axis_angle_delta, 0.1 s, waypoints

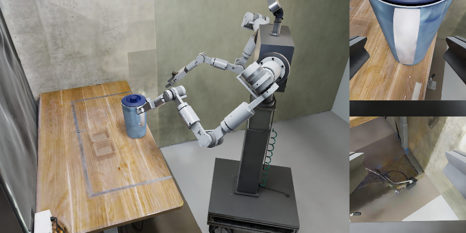R 744 -439 113, 73 1 -68, 1 -100 0, 74. L 744 187 265, 55 -51 -66, -69 -72 -1, 74. Base. Camera 255 1679 1288, 16 -81 -56, -98 -20 0

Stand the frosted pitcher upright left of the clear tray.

right position: 0.1 0.1 0.0; rotation: -0.83 -0.14 -0.54 0.1
left position: 1.7 -0.7 -2.0; rotation: 0.67 0.68 -0.28 6.4
base: 0.0 0.0 0.0
